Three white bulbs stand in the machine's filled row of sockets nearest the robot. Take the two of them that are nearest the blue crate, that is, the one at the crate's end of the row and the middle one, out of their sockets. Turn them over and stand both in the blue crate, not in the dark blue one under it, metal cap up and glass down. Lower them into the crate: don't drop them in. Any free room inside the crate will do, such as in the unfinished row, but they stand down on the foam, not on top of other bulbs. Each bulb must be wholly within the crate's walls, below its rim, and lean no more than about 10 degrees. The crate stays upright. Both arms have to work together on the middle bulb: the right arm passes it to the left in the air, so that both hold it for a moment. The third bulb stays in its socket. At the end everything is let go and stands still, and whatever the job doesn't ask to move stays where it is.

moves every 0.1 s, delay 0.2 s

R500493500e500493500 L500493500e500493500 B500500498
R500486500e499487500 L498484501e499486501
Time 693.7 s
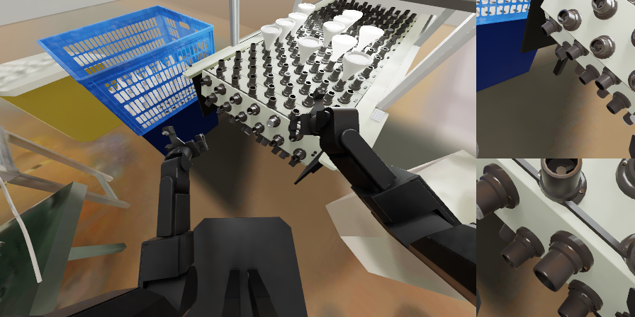C561 R562598337499582557600500501099e611583257 L452612336502538592594469511099e451609216

R500479500e499480500 L498477501e499480501
R500473500e500474500 L499472501e499474501
R500469500e499469500 L500468501e499469501
R499466500e499466500 L499464501e500465501
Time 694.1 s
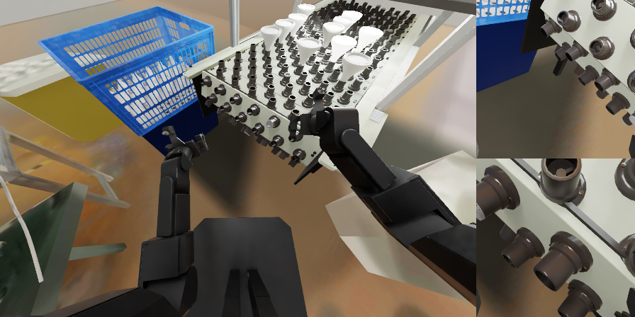C561 R562598337499582557600500501099e611583258 L452612336502538592594469511099e451609216

R499463500e499462499 L499461501e500461500
R500458502e499459499 L499457501e500457500
R500457502e499456497 L499457501e500453499
R501458501e498454494 L500456502e500449499
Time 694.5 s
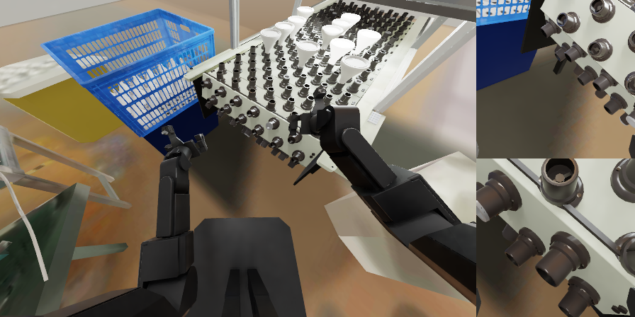C561 R562597337499583556600501500099e611583258 L452611336502540592594469512099e451609216

R500458501e496453492 L500455503e500445498
R500458502e495451490 L501455503e500441498
R500458501e494449488 L500455502e500437496
R500458501e494446485 L500455502e500433495
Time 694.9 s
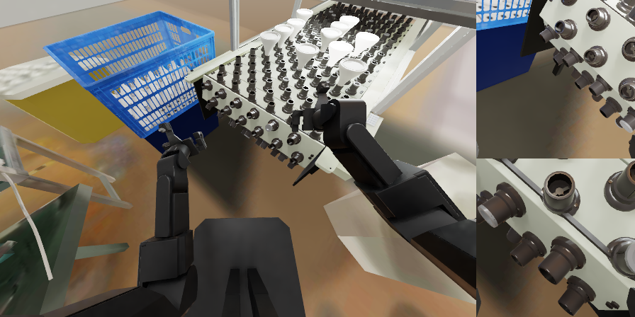C561 R562592337499583556600501500099e612581261 L452607335502540592594468512099e451609216

R500465501e493452483 L500462503e500436494
R500472501e491458481 L500468503e500439493
R500471500e491455479 L499469502e500435492
R500474499e491457480 L499471501e500438492
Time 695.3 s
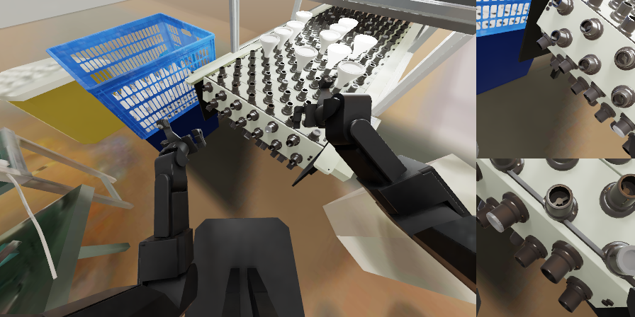C561 R562589338499582557600501501099e613579262 L452604336502539592594468512099e451609217

R500469500e491453480 L499467501e500434492
R500472500e491456480 L499470501e500437492
R500469500e491453479 L499467502e500433492
R500472499e491456479 L499470502e500436492
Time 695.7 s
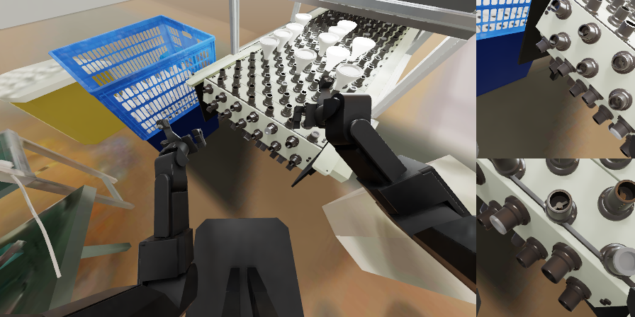C561 R562589337499582557600501501099e613579262 L452604335502539592594468512099e451609217

R500475500e491459479 L499472502e500439492
R500471500e491455479 L499469502e500435492
R500473499e491457480 L499471501e500438492
R500469500e491453480 L499466501e500434492
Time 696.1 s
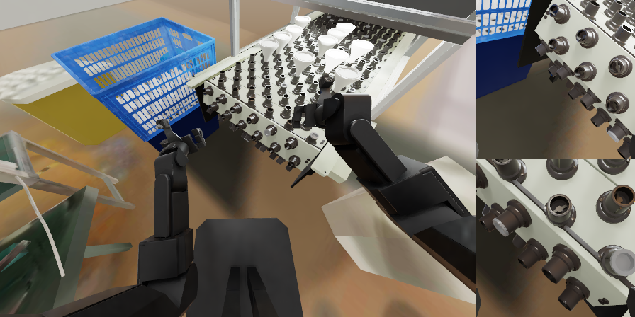C561 R562589338499582557600501501099e613579262 L452604336502539592594468511099e451609217

R500473500e491456480 L499470501e500437492
R500470500e491454479 L499467502e500434492
R500473499e491457479 L499471502e500437492
R500476500e491460479 L499473502e500440492
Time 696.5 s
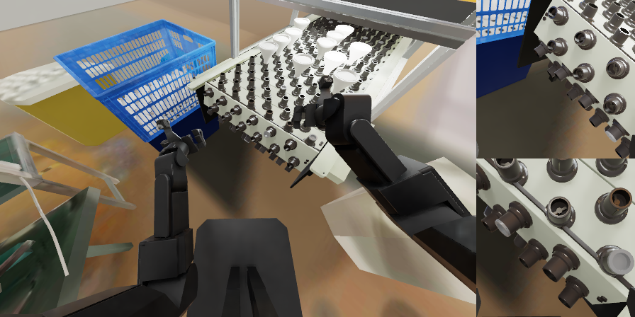C561 R562589337499582557600501501099e613579262 L452604335502539592594468512099e451609217

R500479500e491463480 L499477501e500443492
R500482499e491465480 L499479501e500446492
R500484497e492467481 L499481501e500449493
R501483498e493468483 L498482501e500452494
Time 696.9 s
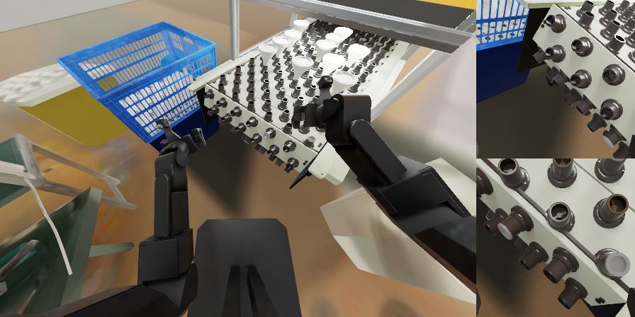C561 R562590338499581558600501501099e613579262 L452603336502537593594468511099e451609217

R502482500e493469485 L498482500e500455494
R501483500e493471487 L498482500e500458494
R498484500e493473488 L499483500e500461495
R498484499e494475490 L499484499e501464495
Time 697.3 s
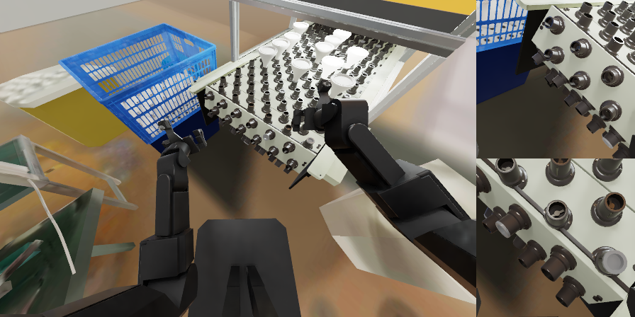C561 R562593337499582558600500501099e613581260 L452606337502537593594468510099e451609217

R500482500e496475492 L500485498e501467495
R501482500e497476493 L500484499e501470496
R500483500e497478495 L500483500e501473498
R499483500e498480496 L500482500e501476499
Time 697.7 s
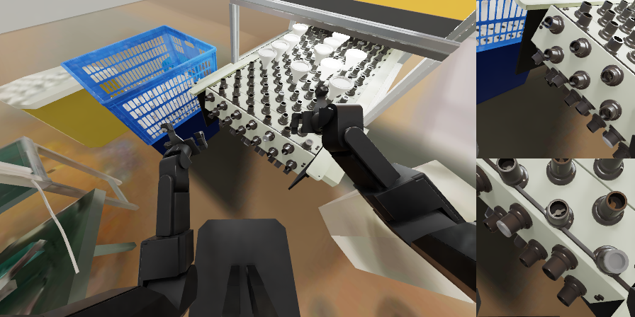C561 R562596337499582557600500501099e612582258 L453609336502538593594469510099e451609217

R500483500e499481498 L499483500e501479499
R500484501e499483499 L499485500e501482499
R500487501e500486499 L499488500e501485499
R500490501e499489499 L499490500e501488499
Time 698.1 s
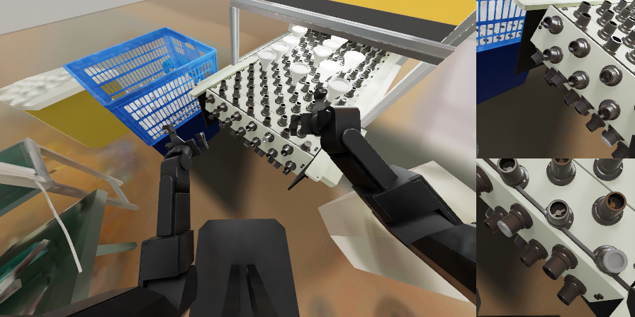C561 R562597337499582557600501501099e611583258 L453610337503538593595469510099e451609216

R500493501 L499493500
R500496500 L499496500
L499498500
hold
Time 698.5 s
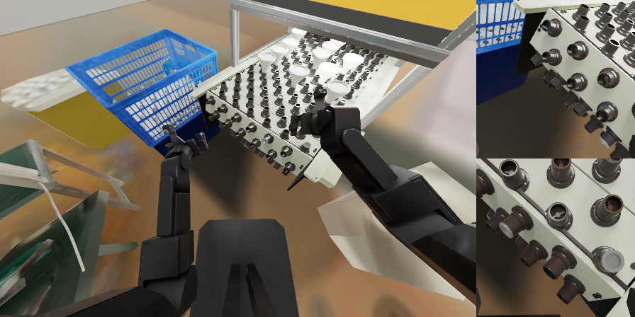C561 R562597337499582557600501501099e611583258 L453610337503538592595469510099e451609216

hold
L497500499e498499498
L491501495500501501500e489498494
L481502490500503504500e475495489
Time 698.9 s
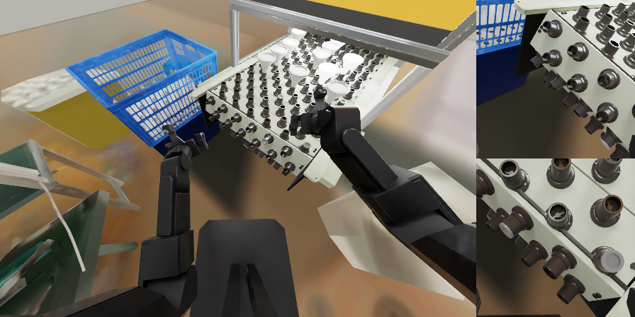C561 R562597337499582557600501501099e611583258 L453610337502538593595469510099e449609215

L469501485500505507500e461492484
L462499482500506508500e451488481
L458493479500508509500e443482479
L457487477500510511500e436474478
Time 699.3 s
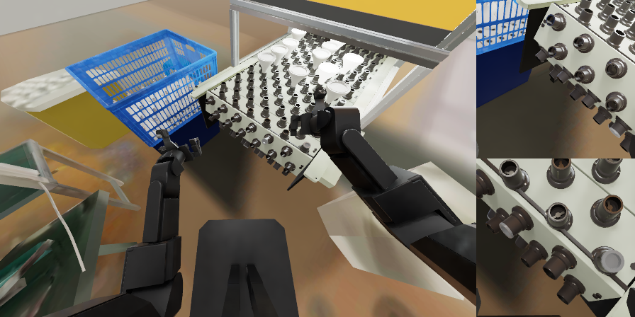C561 R562597337499582557600501501099e611583257 L443613331507540592597475504099e437605210

L458481476500512512500e432466478
L464477475500515512500e431458480
L468471476500516512500e431449483
L475468476498518512500e433441488
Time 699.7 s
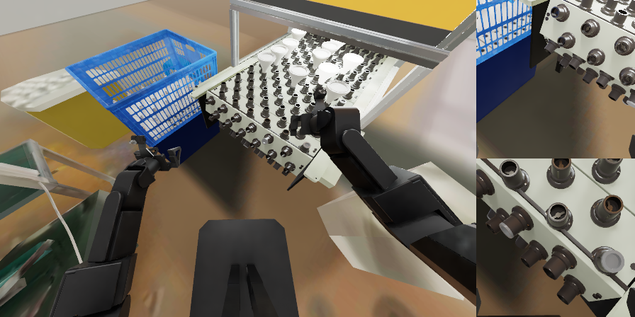C561 R562597337499582557600501501099e611583257 L428609321518543589598488486099e411593202

L484465477498520512500e437435494
L493464479497521511500e444431501
L502465479495522510500e451429507
L509466481495522509500e459430513
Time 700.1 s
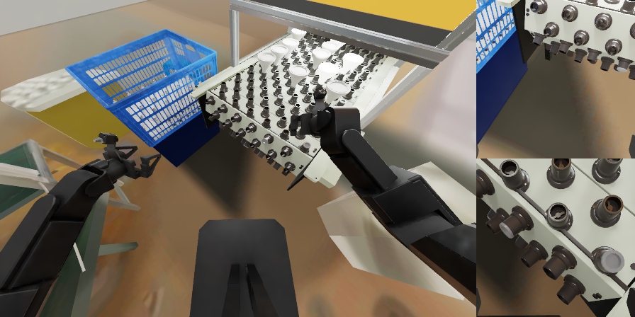C561 R562597337499582557600501501099e611583257 L420597311535550579592500460099e387569198

L514469481495522507500e467432518
L518473481494521505500e474437521
L518477483494519505500e481443523
L519480485495517504500e487452522
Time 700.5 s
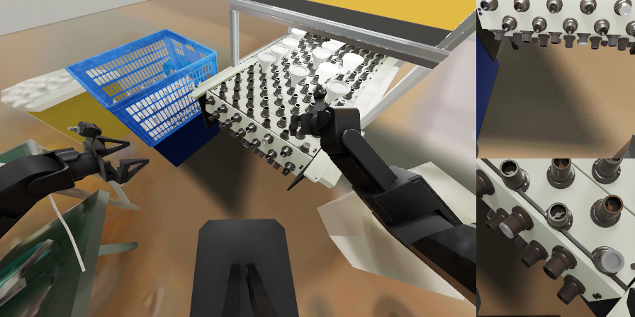C561 R562597337499582557600501501099e611583257 L424586303551561561575503434099e372543204

L518484486495514502500e492461520
L514488489496510501500e495471515
L509493493497506501500e498483509
L506496497e499493504
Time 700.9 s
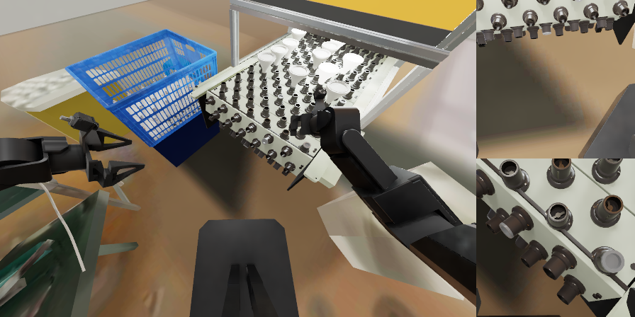C561 R562597337499582557600501501099e611583257 L430580298559567546561500421099e367527211

L505496498
L504496498
L504497499
L504498499
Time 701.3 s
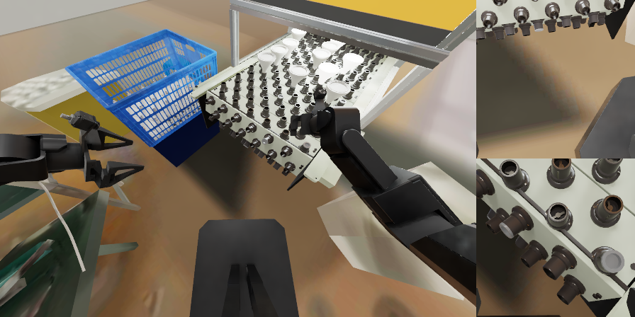C561 R562597337499582557600501501099e611583257 L430579297559568544560499420099e367524212

L503497499
L503496499
L502497500
L501498500
hold
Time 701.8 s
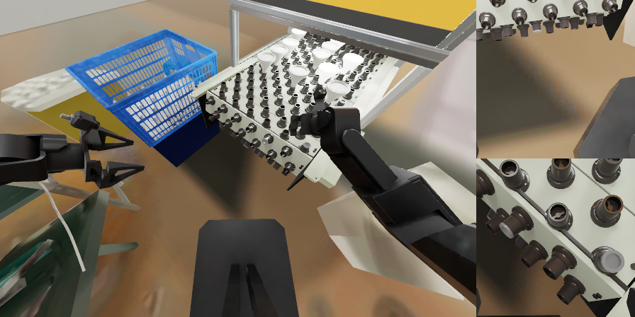C561 R562597337499582557600501501099e611583257 L431579297560567543559499420099e367524212

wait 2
B505502500
B510503500
B514505500
B518507500
B519507500
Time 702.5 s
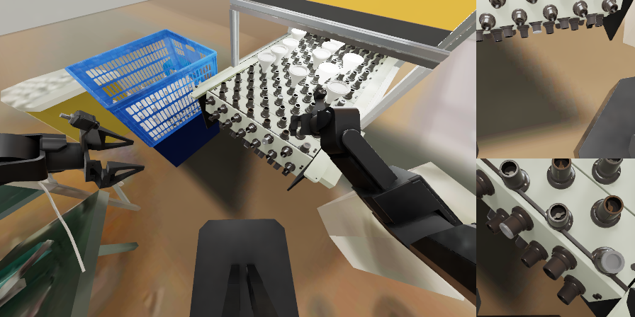C561 R562597337499582557600501501099e611583258 L431579297560567543559499419099e366524212

B519508500
B519507500
B519507500
B519507500
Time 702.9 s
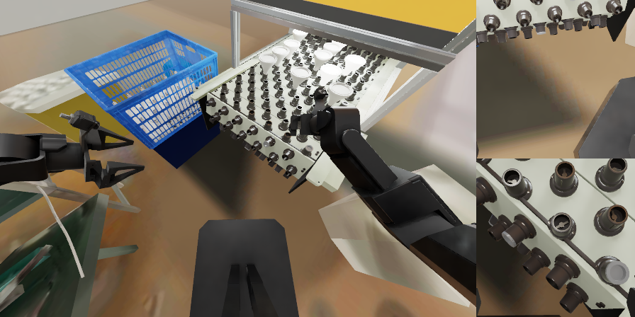C561 R562597337499582557600501501099e611583257 L431579297560567543559499419099e367524212

B519508500
B519508500
B519508500
B519507500
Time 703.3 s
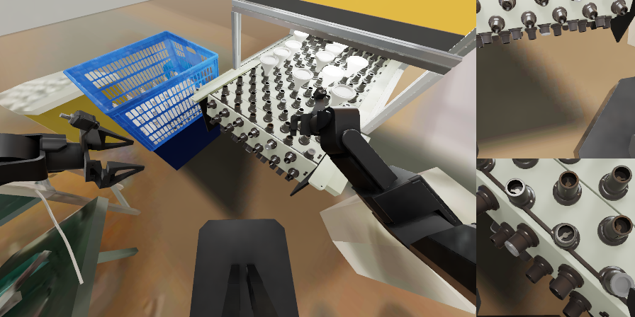C561 R562597337499582557600501501099e611583257 L431579297560567543559499419099e367524212

B519507500
B519507500
B519507500
B519508500
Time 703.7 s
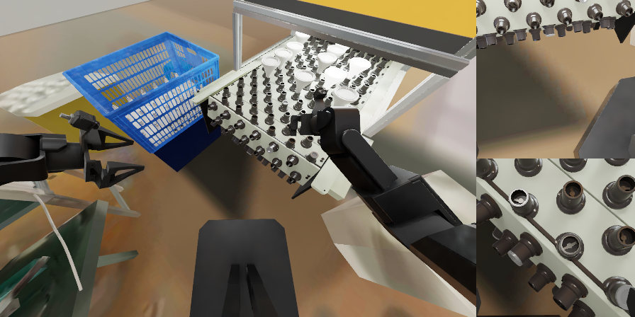C561 R562597337499582557600501501099e611583257 L431579297560567543559499419099e367524212

B519508500
B519508500
B519508500
B519507500
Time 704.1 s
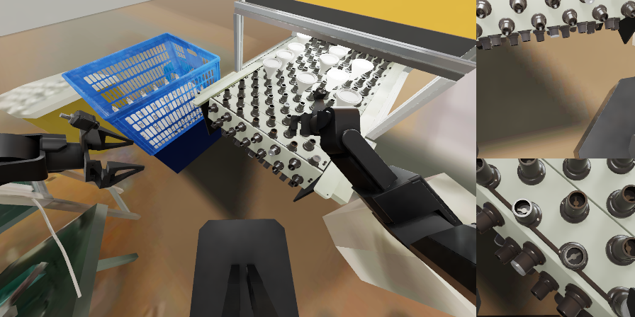C561 R562597337499582557600501501099e611583257 L431579297560567543559499419099e367524212

B519507500
B519507500
B519507500
B519508500
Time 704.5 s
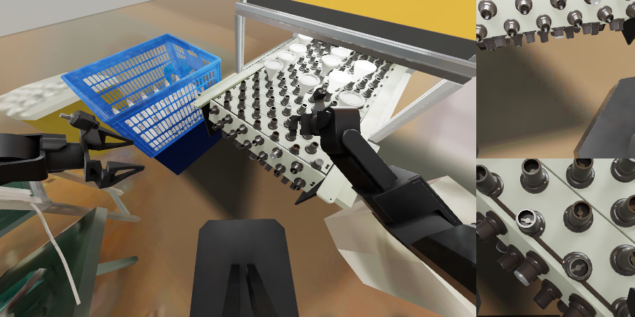C561 R562597337499582557600501501099e611583257 L431579297560567543559499419099e366524212

B519508500
B519508500
B519507500
B519507500
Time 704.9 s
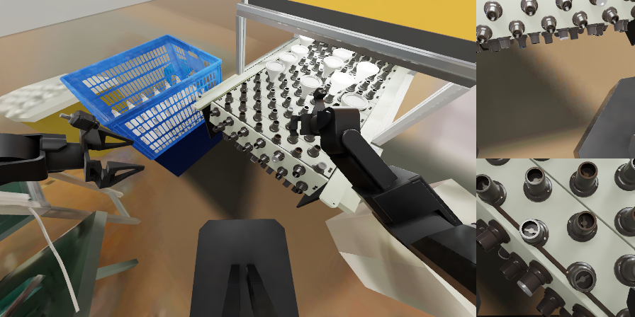C561 R562597337499582557600501501099e611583257 L431579297560567543559499419099e367524212

B519507500
B519507500
B519508500
B519508500
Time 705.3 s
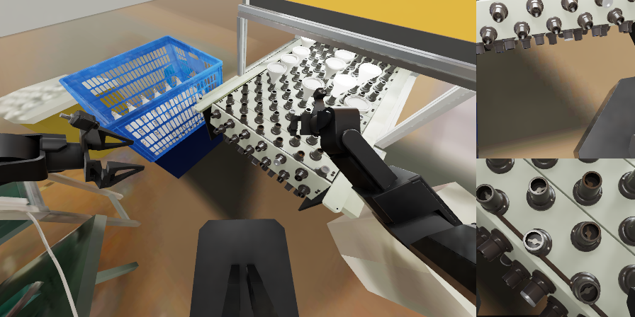C561 R562597337499582557600501501099e611583257 L431579297560567543559499419099e367524212

B519508500
B519507500
B519507500
B519507500
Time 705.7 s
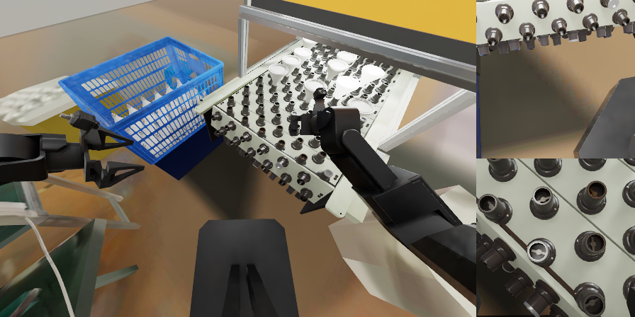C561 R562597337499582557600501501099e611583257 L431579297560567543559499419099e367524212

B519507500
B519508500
B519508500
B519508500
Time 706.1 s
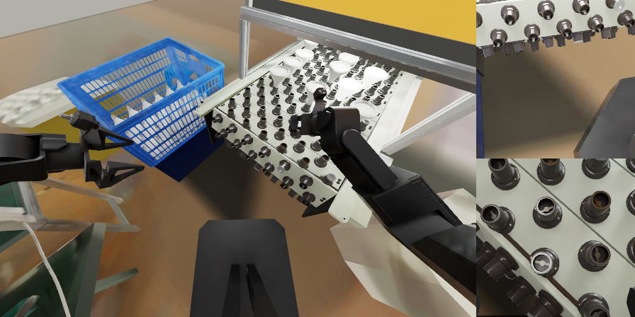C561 R562597337499582557600501501099e611583257 L431579297560567543559499419099e367524212

B519507500
B519507500
B519507500
B519507500
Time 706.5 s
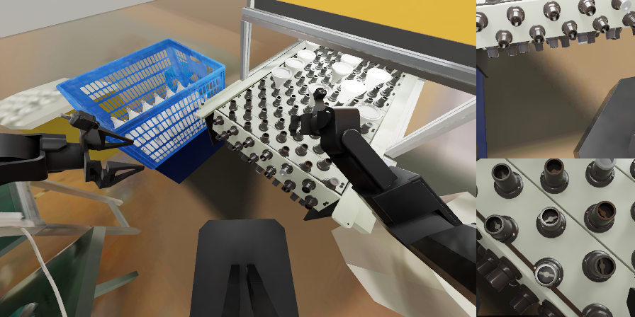C561 R562597337499582557600501501099e611583257 L431579297560567543559499419099e367524212

B519508500
B519508500
B519508500
B519507500
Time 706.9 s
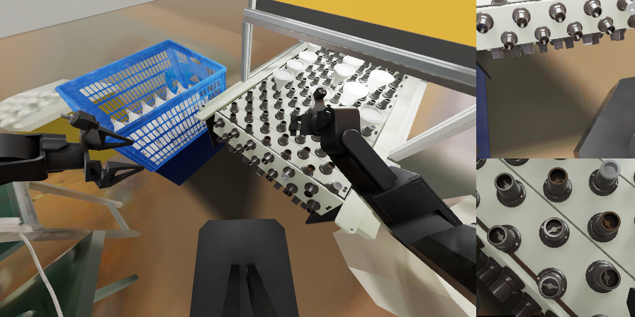C561 R562597337499582557600501501099e611583257 L431579297560567543559499419099e367524212

B519507500
B519507500
B519507500
B519508500
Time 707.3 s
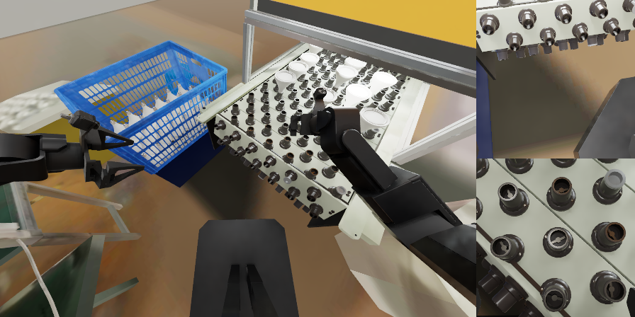C561 R562597337499582557600501501099e611583257 L431579297560567543559499419099e367524212

B519508500
B519508500
B519508500
B519507500
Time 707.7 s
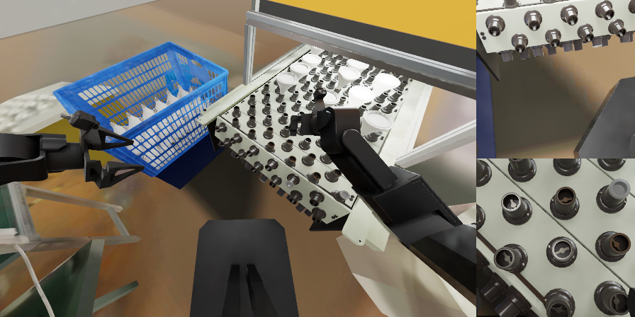C561 R562597337499582557600501501099e611583257 L431579297560567543559499419099e367524212

B519507500
B519507500
B519507500
B519507500
